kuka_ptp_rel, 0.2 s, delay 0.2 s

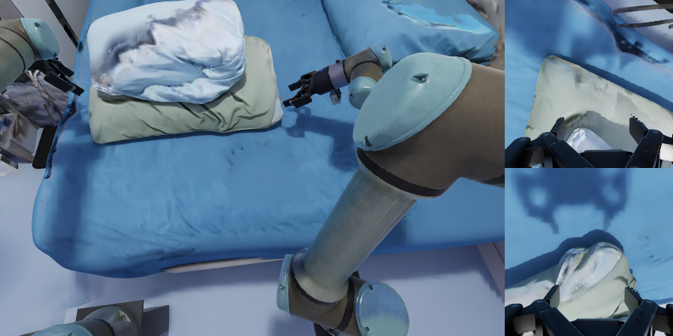R joints 65 -63 101 -123 -45 -88, 663 -258 118, 23 67 -70, -90 43 11, 86. L joints 96 -59 79 -118 -111 66, 709 416 165, 16 -34 -93, 88 48 -3, 87. Camera 84 -18 759, 43 -12 -89, -12 -99 7

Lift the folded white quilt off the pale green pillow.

R: PTP_REL {A1 -0.25, A2 2.07, A3 -2.82, A4 3.18, A5 1.30, A6 -3.51}
L: PTP_REL {A1 0.37, A2 1.93, A3 -3.74, A4 2.83, A5 -0.74, A6 3.04}
L: GRIP(86.5)
